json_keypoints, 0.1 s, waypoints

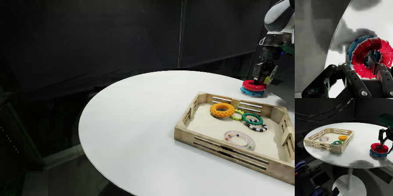R 564 -220 48, -1 18 -98, 6 98 18, 44. Camera 281 573 350, 76 -43 -48, -51 -86 -5
{"arm": {"points": [564.7, -241.0, 166.1, 562.0, -251.1, 42.4, 565.9, -188.4, 53.6]}}

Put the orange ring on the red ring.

{"arm": {"points": [566.6, -239.9, 164.8, 564.7, -252.8, 41.3, 568.5, -189.4, 51.3]}}
